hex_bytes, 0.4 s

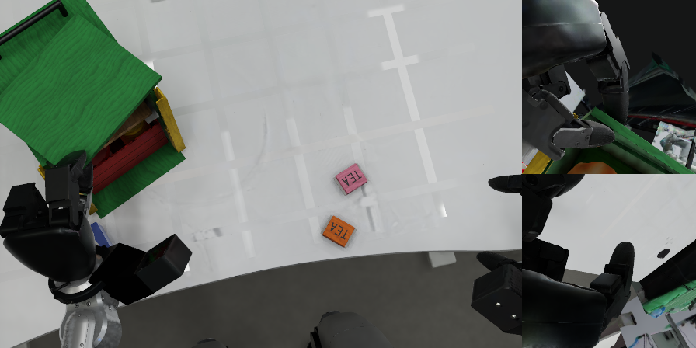R 257 770 134, -58 74 35, 13 -34 93, 69, tips -12 46 131, -11 127 129, -47 46 60. L -200 732 194, -3 15 99, 6 99 -15, 7, tips 4 -78 124, 4 -91 131, -43 -44 60. Camera 951, 0 97 24, 100 0 0

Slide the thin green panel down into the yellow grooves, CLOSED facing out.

8008008008008008003C580080080080080080080080080081C6087B45FE872679FFF800800800800800800800800800
